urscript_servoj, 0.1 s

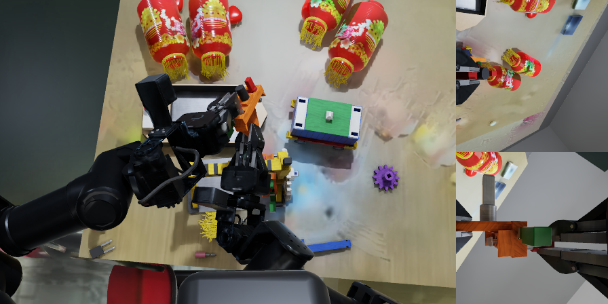R joints 1 -14 57 -121 18 48 -54, 409 -26 293, 99 -12 5, -12 -81 57, 10. L joints -33 45 -47 -135 110 10 59, 433 15 393, 71 -51 -49, -16 -79 59, 9. Camera 155 20 1162, 24 0 -97, 0 -100 0
servoj([0.0213, -0.2446, 0.9909, -2.1200, 0.3118, 0.8292, -0.9432]) # right
rq_move(231) # right
servoj([-0.5706, 0.7888, -0.8173, -2.3617, 1.9114, 0.1800, 1.0354]) # left
rq_move(235) # left

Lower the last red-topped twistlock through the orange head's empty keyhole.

servoj([0.0175, -0.2439, 0.9928, -2.1225, 0.3111, 0.8152, -0.9449]) # right
rq_move(255) # right
servoj([-0.5595, 0.7864, -0.8299, -2.3625, 1.9170, 0.1867, 1.0231]) # left
rq_move(255) # left
